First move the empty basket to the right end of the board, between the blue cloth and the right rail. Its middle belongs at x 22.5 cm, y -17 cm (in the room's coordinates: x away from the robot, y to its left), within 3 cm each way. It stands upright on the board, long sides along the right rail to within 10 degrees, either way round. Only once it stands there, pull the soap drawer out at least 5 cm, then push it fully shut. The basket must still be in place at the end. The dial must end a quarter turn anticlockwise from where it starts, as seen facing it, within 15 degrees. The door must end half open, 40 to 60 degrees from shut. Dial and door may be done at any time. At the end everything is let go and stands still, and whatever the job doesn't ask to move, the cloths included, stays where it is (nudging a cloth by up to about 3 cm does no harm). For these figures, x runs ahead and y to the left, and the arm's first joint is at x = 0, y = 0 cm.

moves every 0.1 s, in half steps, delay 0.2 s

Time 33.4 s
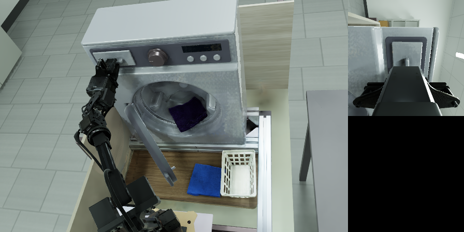C551 R430623397517496598501600504010

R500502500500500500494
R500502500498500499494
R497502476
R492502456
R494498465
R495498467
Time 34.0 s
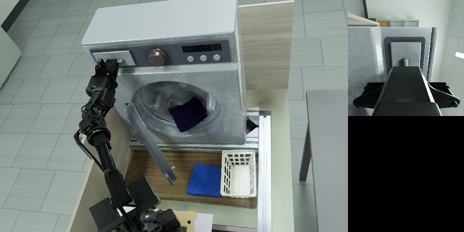C551 R430623396517496598501600504007

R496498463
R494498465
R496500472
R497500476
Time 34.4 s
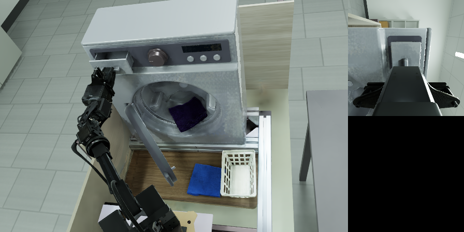C551 R429623390517496598501600504007

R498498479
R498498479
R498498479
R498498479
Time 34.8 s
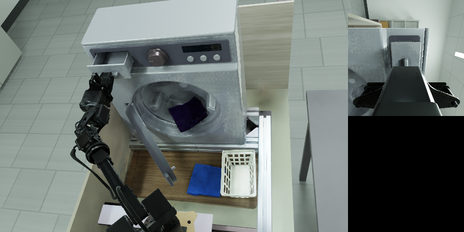C551 R428623386517496598501600504007

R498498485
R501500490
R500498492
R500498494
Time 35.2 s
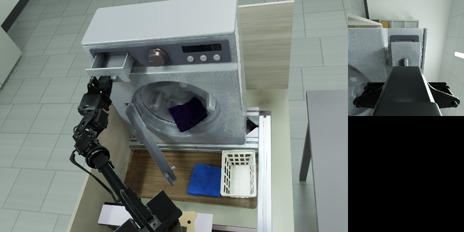C551 R428623383517496598501600504007

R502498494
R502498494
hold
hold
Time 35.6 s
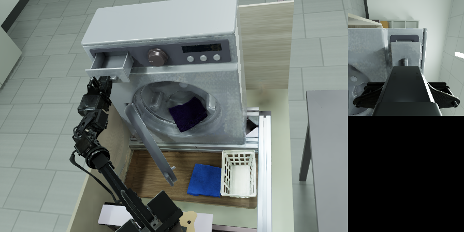C551 R428623383517496598501600504007

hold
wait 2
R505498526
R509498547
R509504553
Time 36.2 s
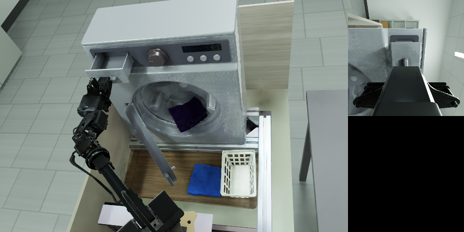C551 R428623383517496598501600504007

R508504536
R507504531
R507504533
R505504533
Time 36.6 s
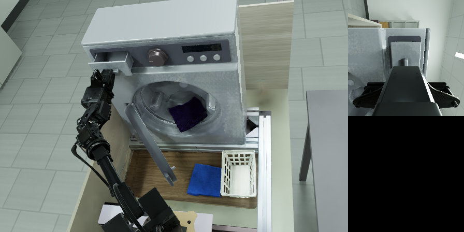C551 R429623389517497599500600503007

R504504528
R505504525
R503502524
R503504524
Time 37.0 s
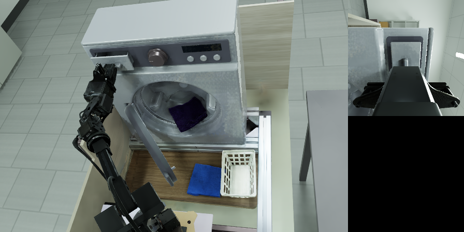C551 R430623393517497599500600503007

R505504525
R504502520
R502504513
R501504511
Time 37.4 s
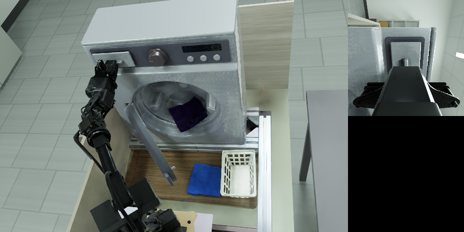C551 R430623396517497599500600503007

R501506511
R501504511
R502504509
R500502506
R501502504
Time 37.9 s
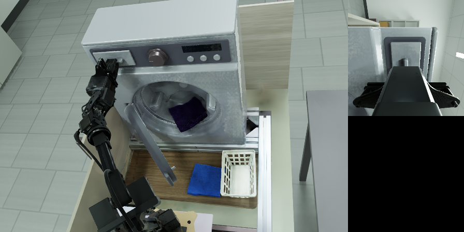C551 R430623397517496598500600503007

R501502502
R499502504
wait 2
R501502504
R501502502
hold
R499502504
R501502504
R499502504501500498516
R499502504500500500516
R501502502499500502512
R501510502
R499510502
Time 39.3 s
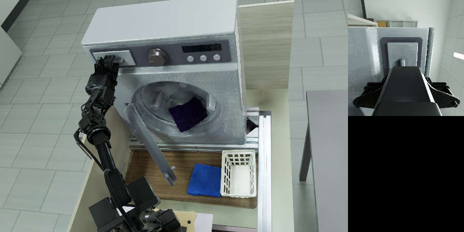C551 R430622398517494598501600505021

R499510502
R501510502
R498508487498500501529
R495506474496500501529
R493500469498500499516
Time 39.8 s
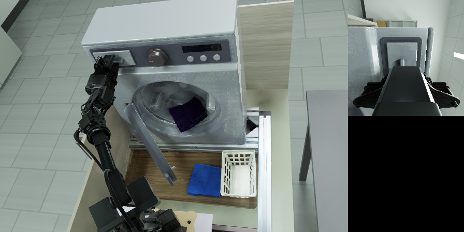C551 R430621398517494598501600506028

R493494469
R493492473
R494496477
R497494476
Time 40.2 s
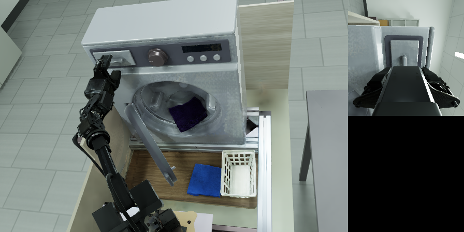C551 R430622394518496598502600504050

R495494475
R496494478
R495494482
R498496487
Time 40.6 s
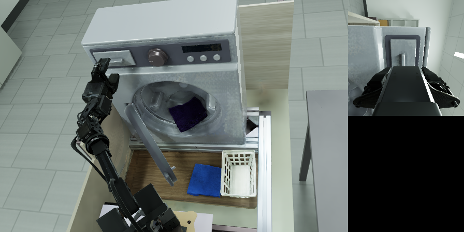C551 R429622391518496598502600504050

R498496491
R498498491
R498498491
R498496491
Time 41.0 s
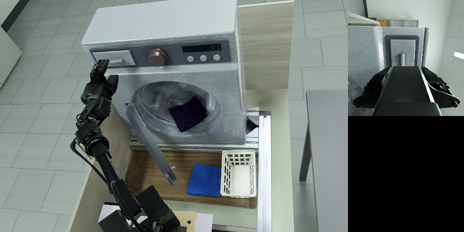C551 R429622390518496598502600504050

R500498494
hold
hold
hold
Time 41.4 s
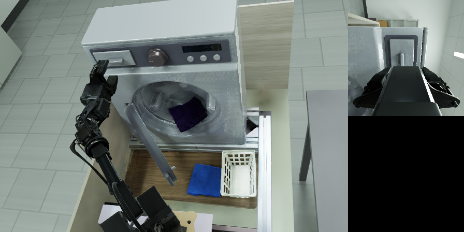C551 R429621389518496598501600504050

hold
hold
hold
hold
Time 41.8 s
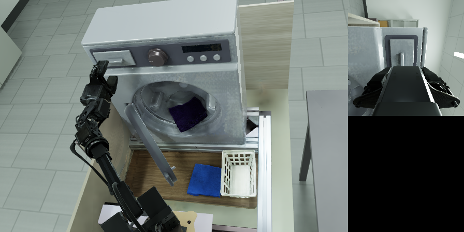C551 R429621389518496598501600504050

hold
hold
hold
hold
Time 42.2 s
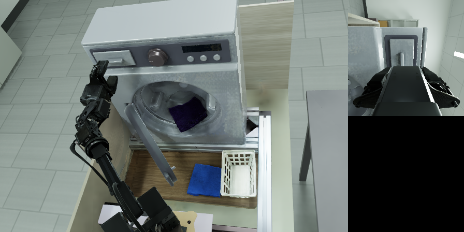C551 R429621389518496598501600504050

hold
hold
hold
hold
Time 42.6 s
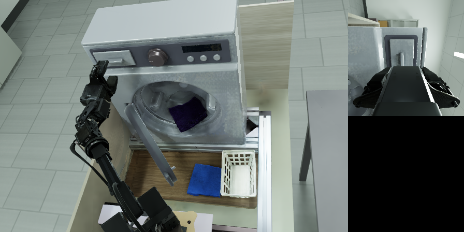C551 R429621389518496598501600504050

done
